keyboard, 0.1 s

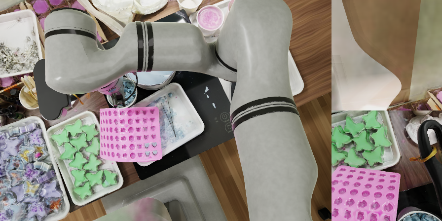R -112 624 98, -1 100 0, -16 0 99, 10. L -601 621 127, -13 56 82, 99 1 15, 66. Camera 771, -1 100 8, 100 1 0

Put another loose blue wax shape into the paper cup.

R> r4 z12
